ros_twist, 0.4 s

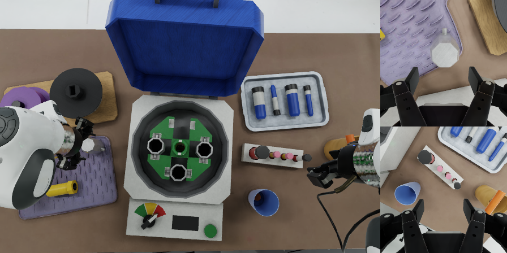R 448 -318 271, 0 0 -100, 56 -83 0, 67. L 499 301 119, -1 -3 -100, 94 -33 0, 72. Camera 444 9 851, 16 -2 -99, 0 -100 2

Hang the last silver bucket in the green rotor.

right_twist: {linear: {x: 0.000, y: 0.000, z: 0.000}, angular: {x: 0.00, y: 0.00, z: 0.00}}
right_gripper: {position: 0.067}
left_twist: {linear: {x: 0.000, y: 0.015, z: -0.021}, angular: {x: 0.05, y: 0.00, z: -0.03}}
left_gripper: {position: 0.072}
